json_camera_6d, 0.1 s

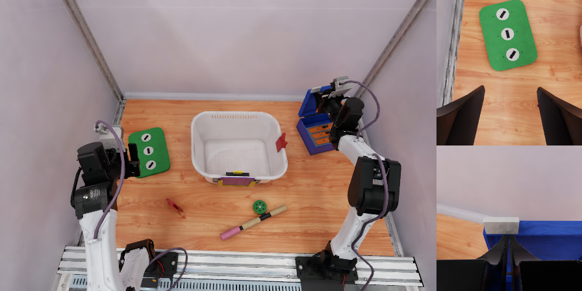R 387 -201 988, -26 -82 51, 97 -23 12, 0. L -289 50 796, -2 -42 91, 100 -3 1, 64. Camera 970, -1 -51 -86
{"right": {"position": [0.387, -0.201, 0.988], "rotation": [-0.023, -0.526, -0.850, 0.966, -0.230, 0.116], "gripper": 0.000}, "left": {"position": [-0.289, 0.050, 0.796], "rotation": [-0.028, -0.909, -0.416, 0.999, -0.035, 0.010], "gripper": 0.064}}

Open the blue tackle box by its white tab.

{"right": {"position": [0.381, -0.217, 0.989], "rotation": [-0.014, -0.511, -0.860, 0.970, -0.216, 0.112], "gripper": 0.000}, "left": {"position": [-0.289, 0.050, 0.796], "rotation": [-0.028, -0.909, -0.416, 0.999, -0.035, 0.010], "gripper": 0.065}}
